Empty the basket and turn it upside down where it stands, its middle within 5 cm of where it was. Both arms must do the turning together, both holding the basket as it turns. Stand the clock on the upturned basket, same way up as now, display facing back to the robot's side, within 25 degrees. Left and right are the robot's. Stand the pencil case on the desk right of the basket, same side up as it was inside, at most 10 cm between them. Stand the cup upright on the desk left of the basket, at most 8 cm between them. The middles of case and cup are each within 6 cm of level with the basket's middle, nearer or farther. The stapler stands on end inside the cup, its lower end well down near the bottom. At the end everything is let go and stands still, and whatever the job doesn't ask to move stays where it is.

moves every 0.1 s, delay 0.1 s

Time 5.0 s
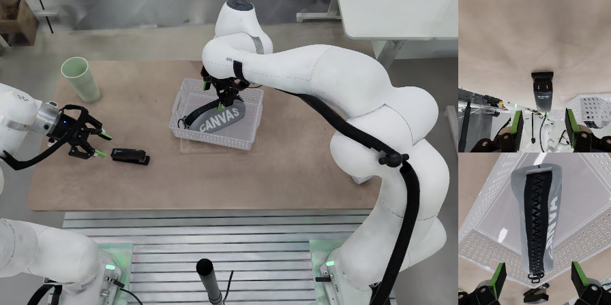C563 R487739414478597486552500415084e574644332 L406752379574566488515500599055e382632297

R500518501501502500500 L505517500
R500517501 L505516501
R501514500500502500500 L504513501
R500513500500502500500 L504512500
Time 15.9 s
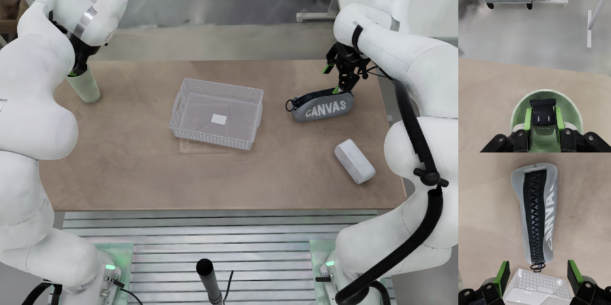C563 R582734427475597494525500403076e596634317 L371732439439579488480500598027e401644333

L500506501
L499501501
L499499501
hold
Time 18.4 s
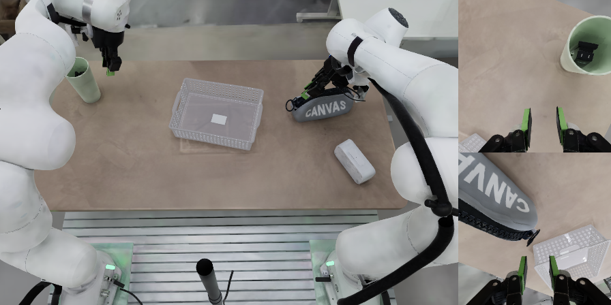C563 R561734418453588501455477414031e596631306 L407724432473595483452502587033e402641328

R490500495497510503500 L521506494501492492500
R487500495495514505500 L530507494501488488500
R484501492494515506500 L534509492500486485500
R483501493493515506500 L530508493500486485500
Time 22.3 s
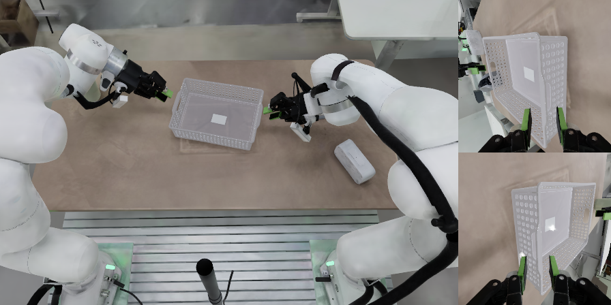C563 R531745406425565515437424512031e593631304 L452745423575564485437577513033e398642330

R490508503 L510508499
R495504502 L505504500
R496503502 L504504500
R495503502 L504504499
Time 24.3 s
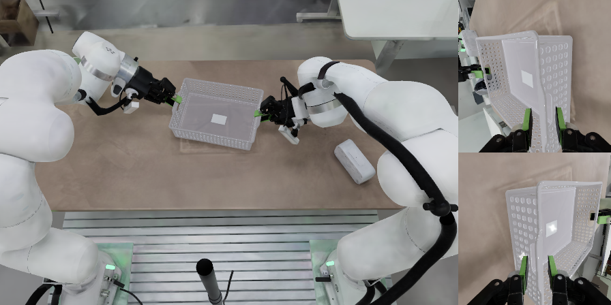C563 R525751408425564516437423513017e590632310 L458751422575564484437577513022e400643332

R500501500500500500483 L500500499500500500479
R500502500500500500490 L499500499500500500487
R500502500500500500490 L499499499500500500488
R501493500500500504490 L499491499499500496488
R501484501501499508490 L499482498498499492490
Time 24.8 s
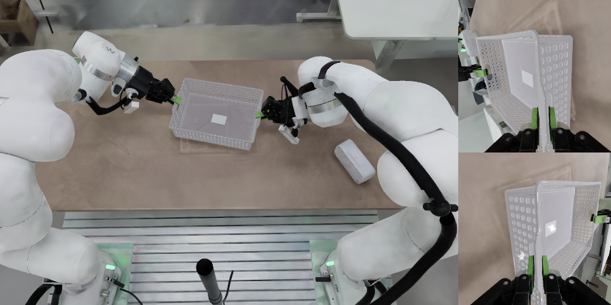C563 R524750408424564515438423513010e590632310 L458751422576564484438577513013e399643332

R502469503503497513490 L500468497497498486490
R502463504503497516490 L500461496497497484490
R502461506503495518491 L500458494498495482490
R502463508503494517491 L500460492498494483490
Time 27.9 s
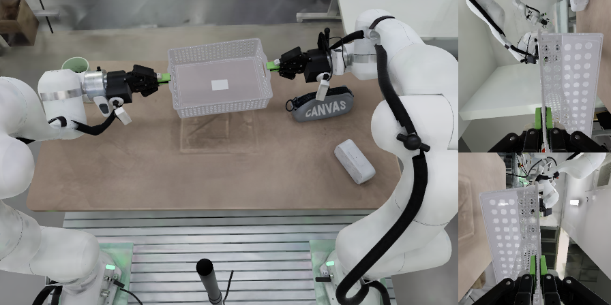C563 R528706422401501485502401486004e596641333 L459706412599499515498599514005e391633307

R498501499547500507496 L502501498547500507496
R499501499549500508496 L502502498549500508496
R499500499548500508496 L502502499548499507496
R499500499548500508496 L502502499548499507496
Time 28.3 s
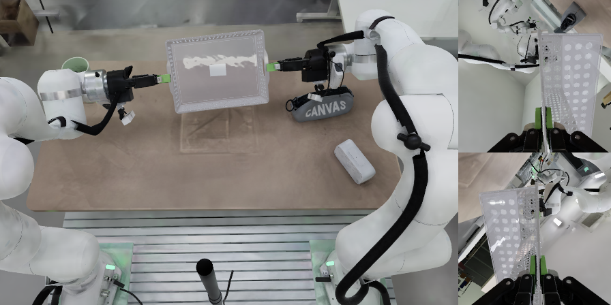C563 R528707422401501485512442420004e596641333 L459706412599500514488558581005e391633307

R498499499549500507496 L502502499549499507496
R498499499548500507496 L502502499548499507496
R499499499548499507496 L502502499548499507496
R499500499549499507496 L502502499548499508496
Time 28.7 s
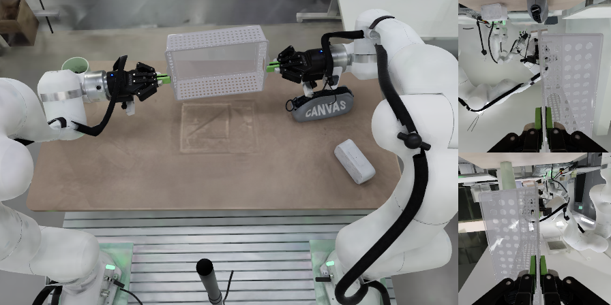C563 R528706423401501486514505401004e596641333 L459706412599500515485495599004e391633307

R499500498549499508496 L502502500549499508496
R499500498548500508496 L502502500548499507496
R499500498548500507496 L502503500549499507496
R498500498549499507496 L502503500549499507496
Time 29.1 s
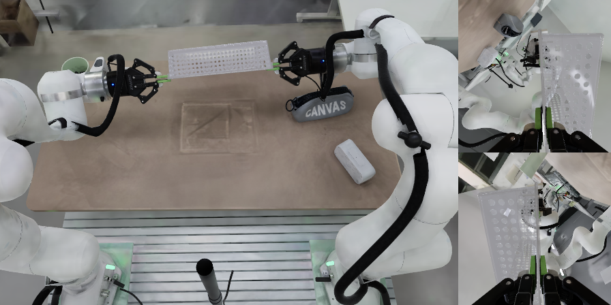C563 R528707423401500486510573432004e597641334 L459706412599500515490427568004e391633306

R498500498549499507496 L501503500549499507496
R498500497540500506496 L501503501540500506496
R498500497531500505496 L501503501531500504496
R499510500516497500496 L502512499515498505496
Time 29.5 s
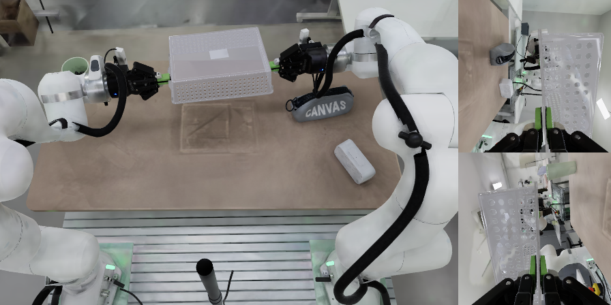C563 R528707423401500486501600492004e597642334 L459706412599500515499400508004e391633306

R499519503504495495496 L503521497502495505496
R499529508501493492496 L504530495498493508496
R499533510502493492496 L504532493498492509496
R498529509502494492496 L503529494499493508496
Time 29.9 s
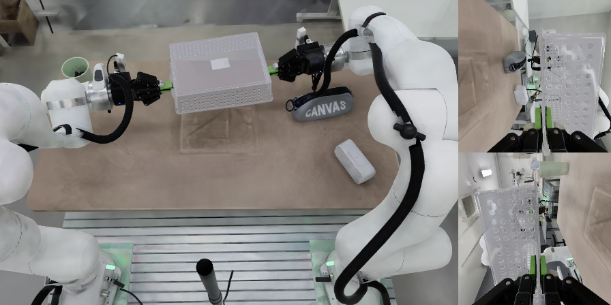C563 R528716425403508479508600501005e596645340 L459715411597508521507400502005e392633305

R499528508502494492496 L504530494498494508496
R499529508503493491496 L504533494498494509496
R499531509503493492496 L504533494498493509496
R498532509502493493495 L505532493497492508496
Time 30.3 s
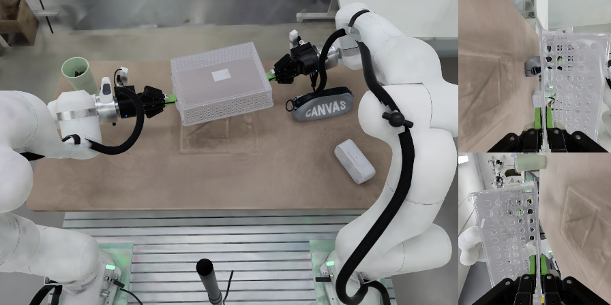C563 R528729429407520471519598506005e595652348 L461728408594520529519402506005e393632303

R498532509503493492495 L505533494497492509496
R498530509503493492495 L505531495497493509495
R498530509503493492495 L504531495497493508495
R498531508503493492495 L505533496496493508495
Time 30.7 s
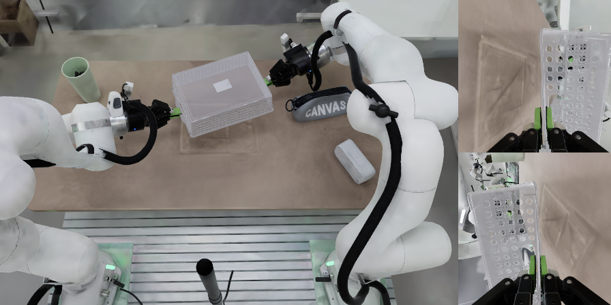C563 R528742433413532463529595512006e593660355 L462742405587532537530405512006e395632303

R498531508504494492495 L505533496496493508495
R499515504502496496495 L503517499498496504495
R499511501501498497495 L501513500499498503495
R500513500502498496495 L501515500499498504495
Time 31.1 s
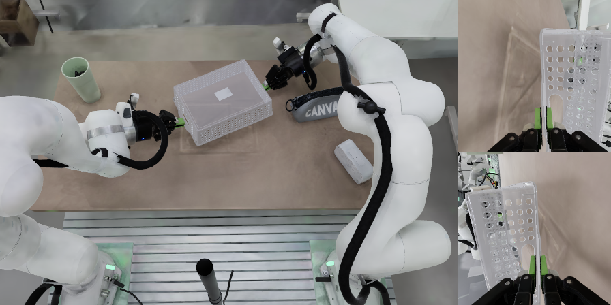C563 R527753436418541459536591518005e590667360 L464752403582541541536409519005e397633306

R499518502502497495495 L501519500498497505495
R500513502501498497495 L501514501498497503495
R500509501501498498495 L501509501499498502495
R500507499 L500509501499499502495
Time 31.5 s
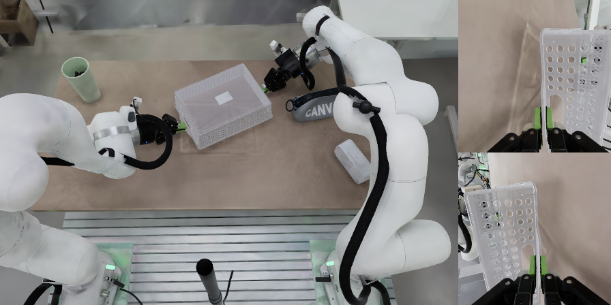C563 R527759437421546458540589522005e589669362 L464758402578545542540411522006e399634309

R500506500501499498495 L499508502499499503495
R500507499501500498495 L499508502
R501507499 L500508502499499502495
R500507498501500498495 L499508501499499502495
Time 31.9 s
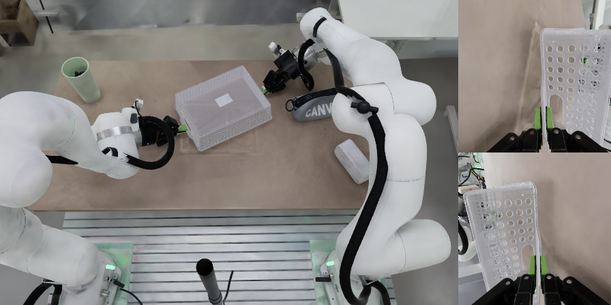C563 R527762437423548458542588523005e588670362 L464761402577548542542412523005e400634311

R501504499 L500505502
R500502499 L499502502
hold
hold
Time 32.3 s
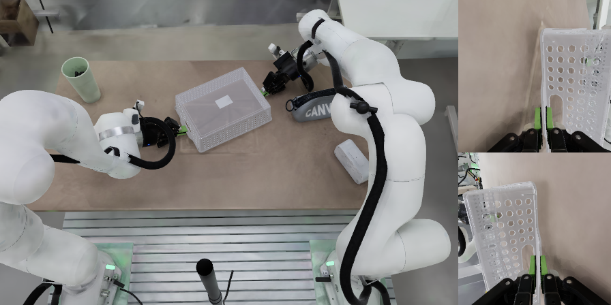C563 R527764437423549459543587524005e588670362 L464763402576549542543413524005e400635312

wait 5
R500499498
R500499498
hold
hold
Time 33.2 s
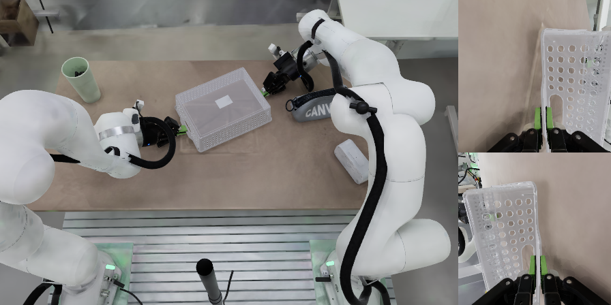C563 R527764437424550459544587524005e588670362 L464763403576550542543413524005e400635312

hold
R504499502500500500514 L496500497500500500514
R509499505500500500509 L491500495500500500509
R513499507500500500508 L487500492500500500508
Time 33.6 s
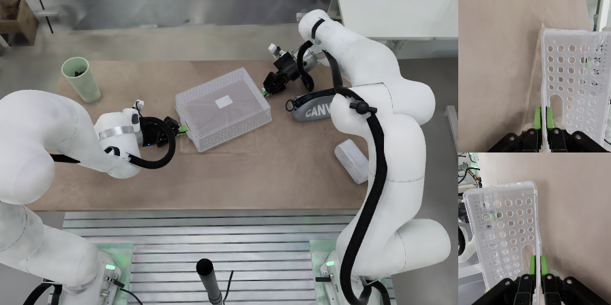C563 R528763437424549458543587524010e588670362 L463763403576550542543413524010e400635312

R515501510 L486500489
R512499508 L488498490
R510496507 L491495493
R507486506 L494486494
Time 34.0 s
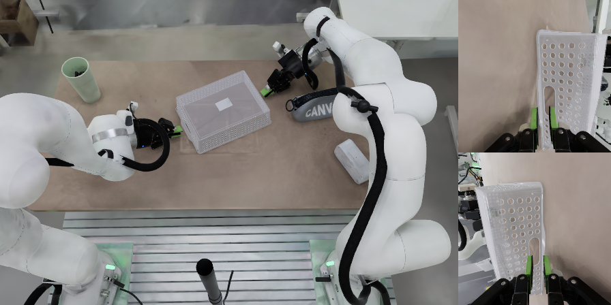C563 R532762439423549458543587524014e590671363 L459762401576549543543413524014e398634308

R507478505 L494479494
R505465504 L495466494
R504459503 L497460493
R504462502 L498463494
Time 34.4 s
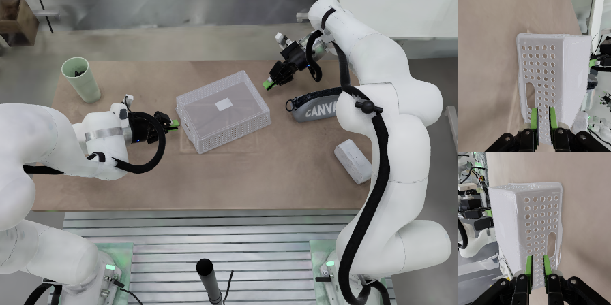C563 R532751439424549458543587524014e591667361 L458750401576548543542413523014e395632298

R504469503 L497471494
R504487503 L497489495
R504498503 L497499495
R503504503 L497506495
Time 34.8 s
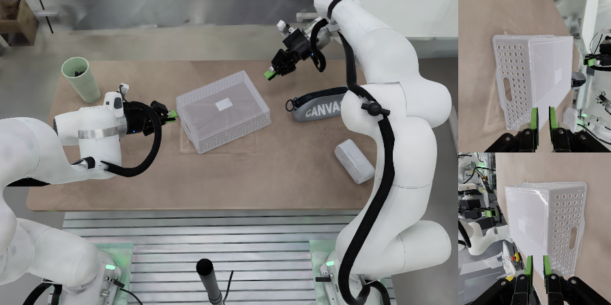C563 R533740439424549458543587524014e591663358 L458739400576549543543413524014e392631287

R503502504 L498504497
R503501504 L498503497
R504501504 L498503497
R504501504 L498503497
R504501504 L498503497
R503501504 L498503497
R502501503 L498503497
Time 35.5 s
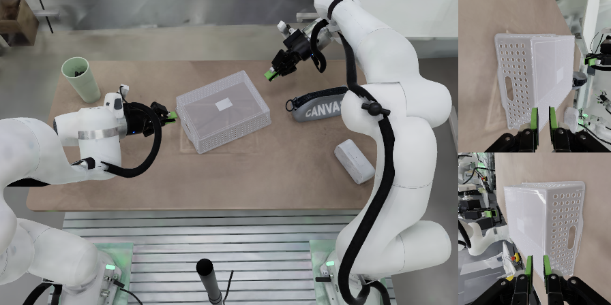C563 R533740439424549458543587524014e591663358 L458739400576549543543413524014e392631287

R501501502 L498502498
hold
hold
hold
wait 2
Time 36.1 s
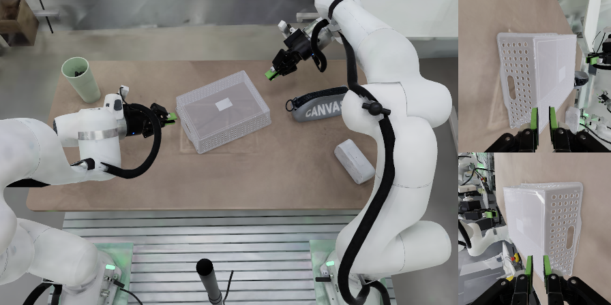C563 R533740440424549459543587524014e592663358 L458740399576550542543413524014e392631287

hold
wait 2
R506496493500500498540 L493493504499501502519
R513491485501499497540 L486487509499501503519
R520485477502499496540 L482483512499501505516
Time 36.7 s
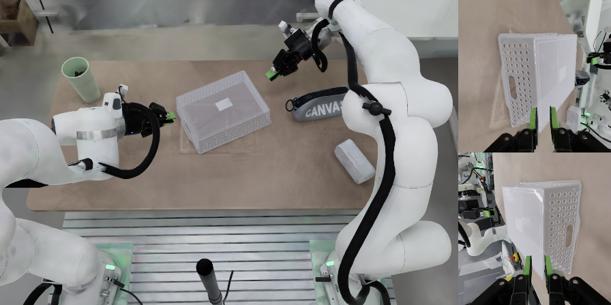C563 R535740439425551458545586524022e592661356 L456738400575551541545414524020e392631286

R523484474502499495540 L485487509499501506508
R523487474502500495540 L485488509499501507500
R512493484501500497535 L491492506500501504500
R513495483501500497526 L490492506499501504500
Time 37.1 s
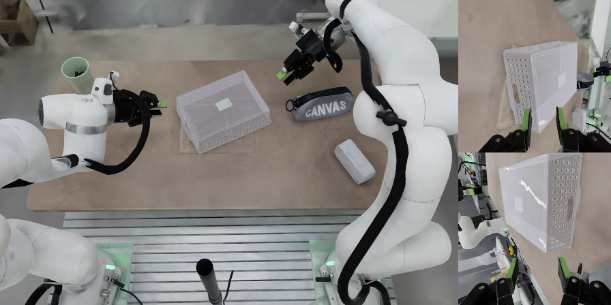C563 R544733430429557459550582526059e594651347 L449733404572557540552418523033e390632282

R518496479501499495517 L488490508499501505500
R525491473502499494508 L483484512499501507500
R524492472503499494500 L483486510499502507500
R523499473503499493500 L483488510498502507500
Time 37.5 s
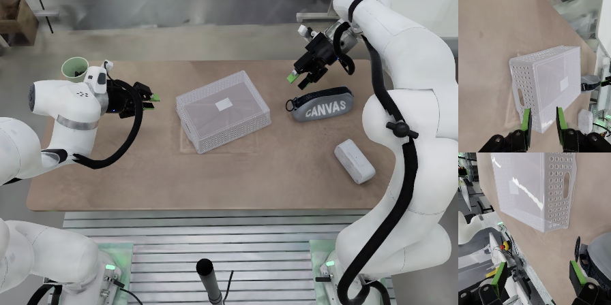C563 R552730421434563459556578529080e595645339 L443728407567563538560423523033e390632280

R519502476502499494500 L484488510498502506500
R520500476502499494500 L483489511499502507500
R522502474503499493500 L480489513499502508500
R518503478502500495500 L484492511498502506500
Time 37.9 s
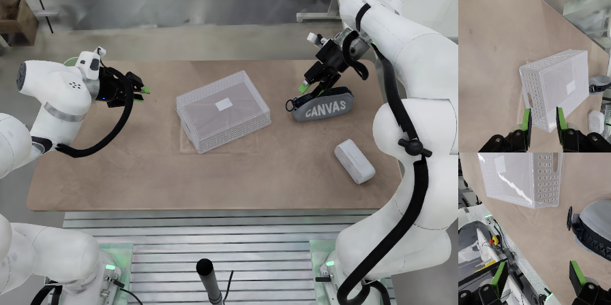C563 R561731412441570460563571532080e596639329 L436723411561571535568430522033e391632280

R517502478502500495500 L482493513498502506500
R521504477503499493500 L477494516498503508500
R516503481502499495500 L483494512499502506500
R514501480502499495500 L483495513498502506500
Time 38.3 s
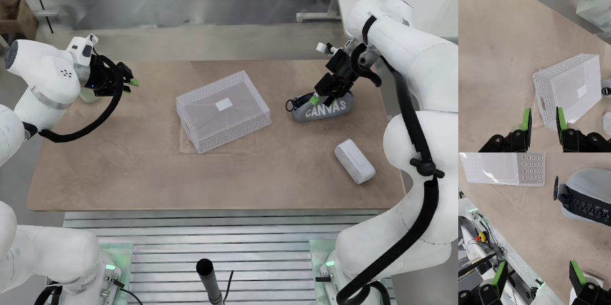C563 R570731402449577462569563535080e597634318 L426720417554578531576439521033e392632284

R519504479502499492500 L479498515498503509500
R522504474504499491500 L472497520497503510500
R521501473504499492500 L474497519497503509500
R520503476503499491500 L476500516498504510500
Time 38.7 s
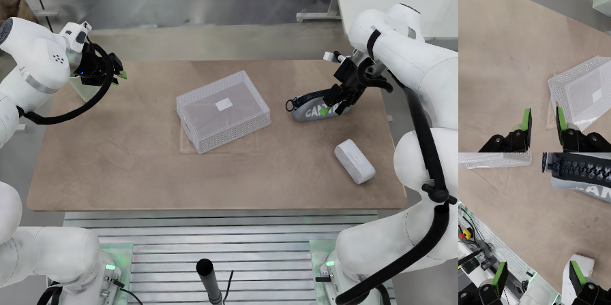C563 R578732395458583464575554539080e598632308 L417719422546585527584449519033e392631289

R519505478503499491500 L477500515497504510500
R517503479503499492500 L479500515497504509500
R517502479503499492500 L479500515497504509500
R516503481503499491500 L481500514497504509500
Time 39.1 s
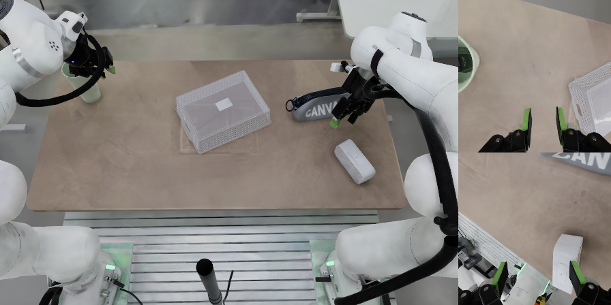C563 R586733386470590467580542542080e599630296 L407719428534591522591462515033e392632296

R515504482504499491500 L482499514497504509500
R514505482504499492500 L483500514497504509500
R514505483503499492500 L484500513496504509500
R512506484503499491500 L485501512496504509500
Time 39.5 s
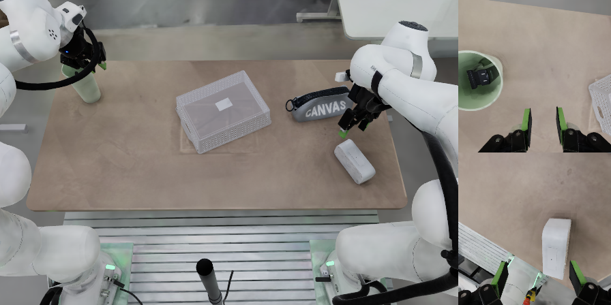C563 R593735380483594472584529545080e600631286 L399719432523596516596476511033e391632304

R511507486504499491500 L486500512496504509500
R511509486504499492500 L487501511497504509500
R510510487503500492500 L487501510496504509500
R508512490503500492500 L488502510496504509500
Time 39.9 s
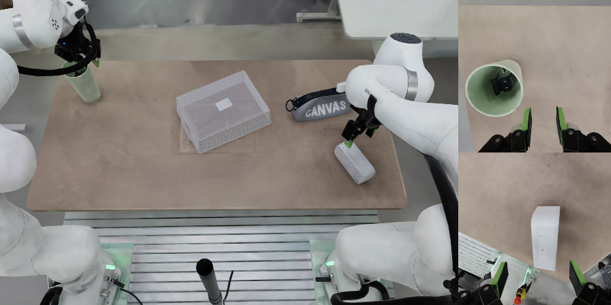C563 R598737375496597476587515548080e599632277 L392720436510599509599489506033e391634311

R506512492504499492500 L490502510496504508500
R503508494502499495500 L495501507498502505500
R502507495501499497500 L496502505498502504500
R502507497501500497500 L496503505498503504500
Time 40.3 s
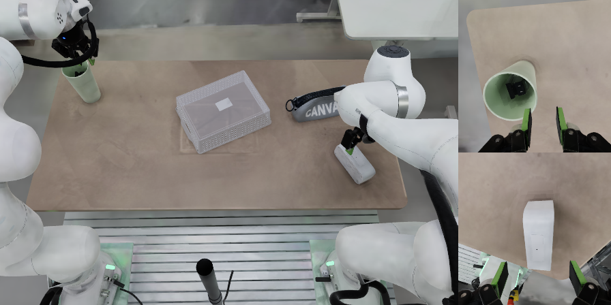C563 R600741372506598480587504549080e598633273 L387721438500600504600500502033e391636316

R503509496502500497500 L497504507497503504500
R501507496 L499502506498501503500
R502505496 L498501504
R502506496 L498503504500501502500
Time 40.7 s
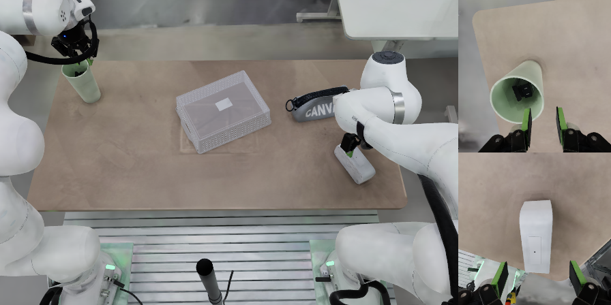C563 R601743372509598482587501549080e598633272 L385722440495600501600505499033e391637320

R502508496 L497505504
R501506497500500500500 L499504505499501501500
R501503498 L501501504
R500502498 L501500503
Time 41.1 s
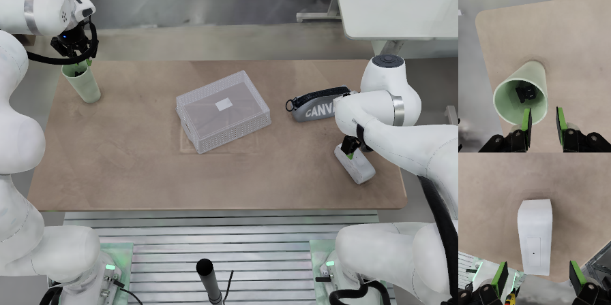C563 R602745371510598482587500549080e597633272 L384723440493600500600507498033e391637321

R500502498 L502501502
R499502498 L502501502
R499502498 L502501502
R500501498 L502501502
R500501498 L502501502
R500501498 L501500502
R500501498
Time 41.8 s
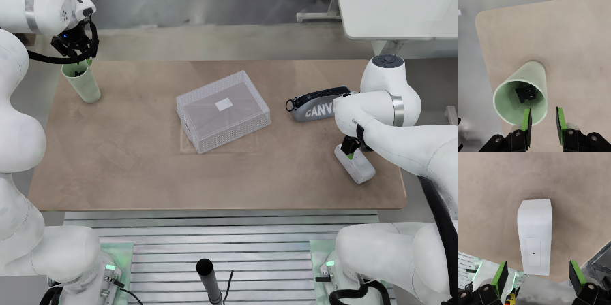C563 R602745371510598482587500549080e597633272 L384723440493600500600507498033e391637321

R500501498
R500501499
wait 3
R499506499 L501507500
R499512499 L501513500
R499516499 L501517500
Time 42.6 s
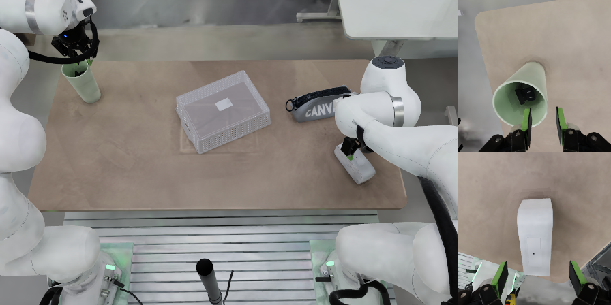C563 R602747370510598482587500549080e598633273 L384725441493600499600507498033e391638322

R499516500 L501515500
R499514500500501500500 L501512500
R499512500 L501512500
R500507501 L500508500
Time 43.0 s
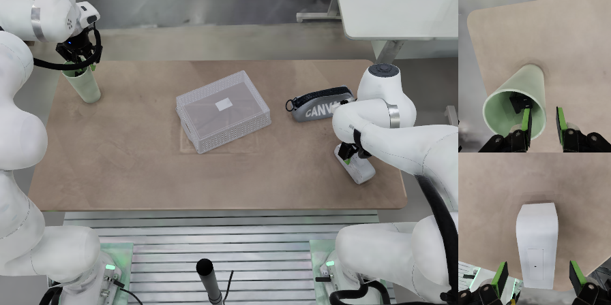C563 R601753370509598482587501549080e597632275 L385731441493600499600507498033e391638323

R500507501 L500506500
R500507500 L500506500
R500509500 L500508499
R500508500 L500506500
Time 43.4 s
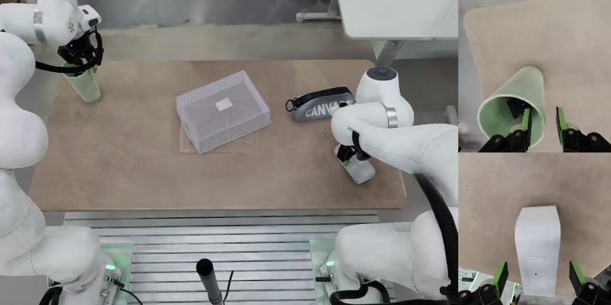C563 R601756370509598482587501549080e597632277 L385733441493600499600507498033e391638324

R500508501
R500508500
R500505501
hold
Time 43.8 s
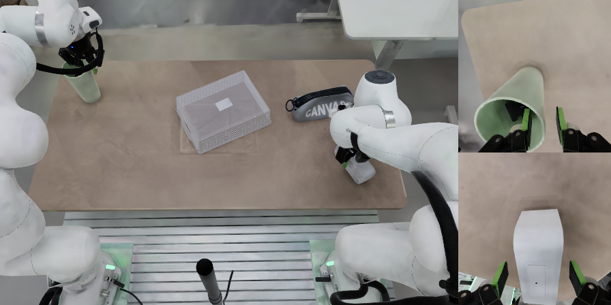C563 R601758370509598482587501549080e597631279 L385734441493600500600506498033e391639324

hold
hold
R501500500500501499460 L500500499501500500468
R500500500499501499460 L500500499501500500468
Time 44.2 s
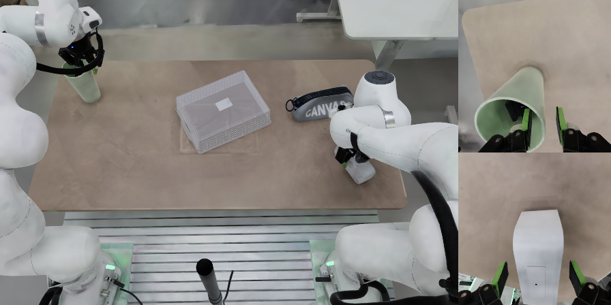C563 R601759370509598482588500548079e597631279 L385734441493600500600507498031e391639324

R500500500499500500460 L500500499500500500471
R500500500500500500460 L500500499500500500479
R499500500500500500460 L500499500500500500488
R499500499500500500460 L500500500500500500495
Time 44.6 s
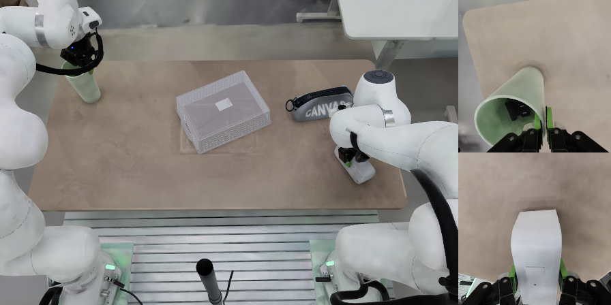C563 R601759370510598482588500548048e597631279 L385734441493600501600507498005e391638323

R499489499500500500460 L500489500
R499478499500500500460 L501479499
R499465500 L510477495
R499463499 L520484491
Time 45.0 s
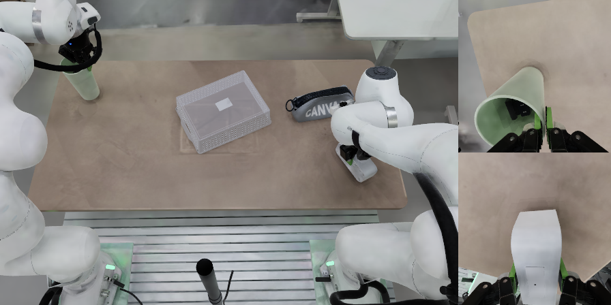C563 R601751370510598482588500548048e598632275 L386728440493600501600507498005e391638322

R499463499 L526491490
R498478498 L514494493
R495478500 L512496493
R492474502500501500490 L517500492
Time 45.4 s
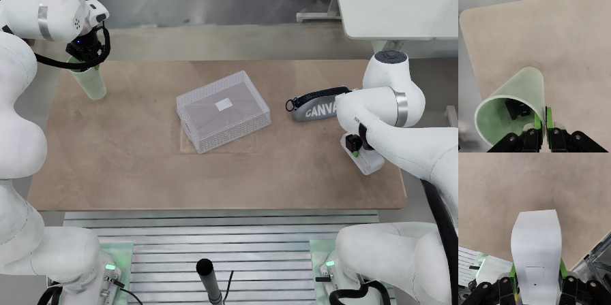C563 R601740370510598482588500548048e598634269 L393726438493600501600507498005e393636318

R490462504 L526499490
R493474500 L516498493
R484490505500504501490 L511498494
R473497511501508500490 L515500493
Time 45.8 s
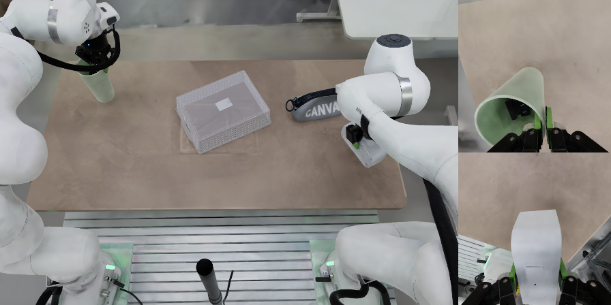C563 R598730372510598482589500546048e598634268 L401726435493600500600507498005e394636316

R464493517501508500490 L523499491
R477494511500505500490 L514499494
R480497509500506500490 L510499495
R474500511501509500490 L513499494
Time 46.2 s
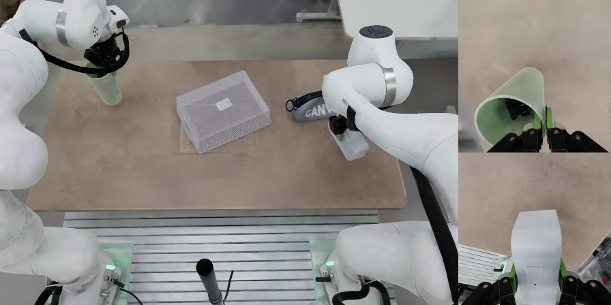C563 R587728377508598483593499536048e596632273 L408726432493600500600507498005e395635315

R464500516502510500490 L521499492
R476500512501507500490 L514498494
R478499511501507500490 L510499495
R472499513501510501490 L512499494
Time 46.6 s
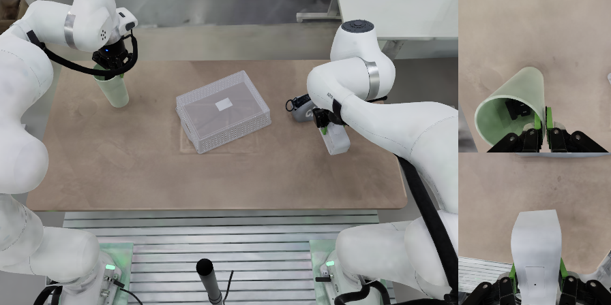C563 R577729382506599484597498524048e595631279 L414726430493600500600507498005e396635313

R464499516501510501490 L518499492
R477500511500506500490 L512499495
R479499510501507500490 L509499496
R473498512502511500490 L512499494
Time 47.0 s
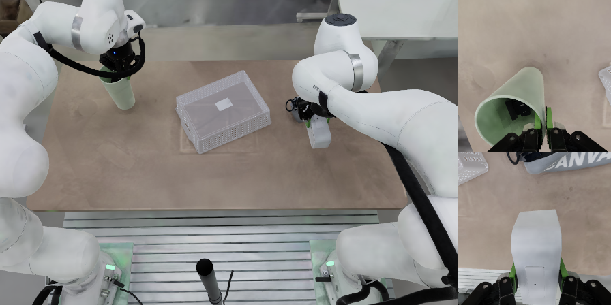C563 R566729387504599485599498512048e593631286 L420726428493600500600507498005e397634312

R466499515501511500490 L517499492
R467500515500511500490 L517499492
R468500516501513501490 L515499494
R472498513501511501490 L514499494
